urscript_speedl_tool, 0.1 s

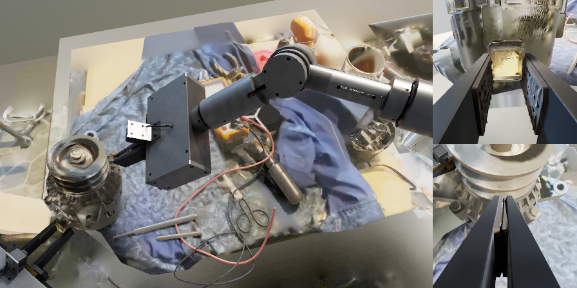R -149 486 242, -78 63 -6, -8 0 100, 0. L -282 604 155, 56 15 82, 82 8 -57, 20. Camera 647, 0 87 49, 100 0 0

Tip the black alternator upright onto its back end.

speedl(in_tool([0.004, -0.007, 0.004, 0.00, 0.00, 0.00]), a=5) # right
rq_move(255) # right
speedl(in_tool([-0.005, 0.001, 0.005, -0.01, 0.02, -0.02]), a=5) # left
rq_move(255) # left
